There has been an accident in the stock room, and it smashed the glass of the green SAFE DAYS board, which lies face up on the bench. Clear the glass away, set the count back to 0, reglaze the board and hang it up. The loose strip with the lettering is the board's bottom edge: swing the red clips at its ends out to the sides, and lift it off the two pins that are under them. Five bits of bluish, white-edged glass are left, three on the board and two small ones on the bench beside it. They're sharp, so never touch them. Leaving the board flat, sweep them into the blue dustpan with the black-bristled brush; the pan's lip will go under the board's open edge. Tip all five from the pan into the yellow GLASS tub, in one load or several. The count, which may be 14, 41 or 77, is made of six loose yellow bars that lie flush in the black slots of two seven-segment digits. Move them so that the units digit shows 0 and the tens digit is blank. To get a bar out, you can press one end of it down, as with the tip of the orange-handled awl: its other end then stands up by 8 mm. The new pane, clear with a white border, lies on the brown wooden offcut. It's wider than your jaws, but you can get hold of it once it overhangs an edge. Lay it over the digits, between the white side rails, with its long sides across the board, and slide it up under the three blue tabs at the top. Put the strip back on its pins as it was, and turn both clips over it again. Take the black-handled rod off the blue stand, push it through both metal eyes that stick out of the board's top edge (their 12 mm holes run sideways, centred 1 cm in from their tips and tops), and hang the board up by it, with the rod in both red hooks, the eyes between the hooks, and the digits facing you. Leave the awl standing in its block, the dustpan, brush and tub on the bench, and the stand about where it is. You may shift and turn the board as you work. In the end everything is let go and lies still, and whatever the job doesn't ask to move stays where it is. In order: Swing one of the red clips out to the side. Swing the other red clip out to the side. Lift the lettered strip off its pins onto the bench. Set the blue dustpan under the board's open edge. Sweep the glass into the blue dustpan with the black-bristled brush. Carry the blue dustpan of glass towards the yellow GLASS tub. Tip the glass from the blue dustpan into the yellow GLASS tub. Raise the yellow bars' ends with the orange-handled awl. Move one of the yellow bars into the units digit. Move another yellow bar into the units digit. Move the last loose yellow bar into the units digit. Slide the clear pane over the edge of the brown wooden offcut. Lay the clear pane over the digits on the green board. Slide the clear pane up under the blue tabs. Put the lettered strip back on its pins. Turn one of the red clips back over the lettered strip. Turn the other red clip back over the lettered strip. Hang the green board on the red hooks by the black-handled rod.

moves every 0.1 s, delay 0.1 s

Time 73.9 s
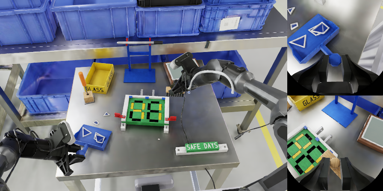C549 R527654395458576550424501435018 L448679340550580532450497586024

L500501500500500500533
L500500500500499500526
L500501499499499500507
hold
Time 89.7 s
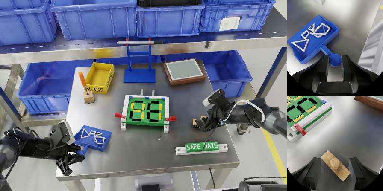C549 R552673374458575550424501435049 L447680340551580530451498587024

R508462495503501499470 L500459507506500499490
R508461492502502499470 L501451508507500499490
R497472493503510499484 L506453512507500498490
R490483496504517499500 L510457515508499498490
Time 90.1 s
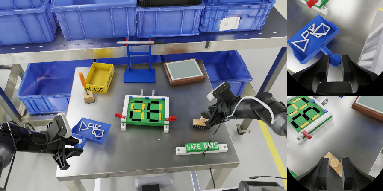C549 R553662371459575552423502436020 L448668342552578535451494587024

R491489501505516500500 L508471512506499499490
R487491502505515502500 L509476520506492499490
R490492504506509501500 L506483517505492499490
R484490504506510503500 L506480527506487500490
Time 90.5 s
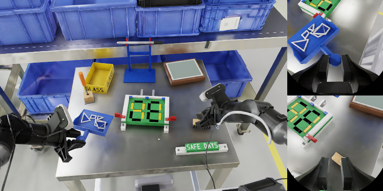C549 R548661368466576556416502446020 L451662344552577537449493586024

R486488506507507502500 L502482525507489501490
R484486507508507503500 L501481526507488501490
R483489505507509501500 L507481533509486501490
R479492502505512500500 L513480542510482501490
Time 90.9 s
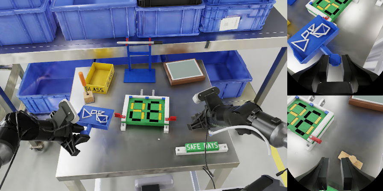C549 R544662365472577558411501455020 L454661348548577542441493581024

R480494501504513499500 L514479546511480500490
R482495501503514499500 L517475548513479497490
R483495500503514499500 L521470548515480496490
R484496498503514499500 L525465550517481494490
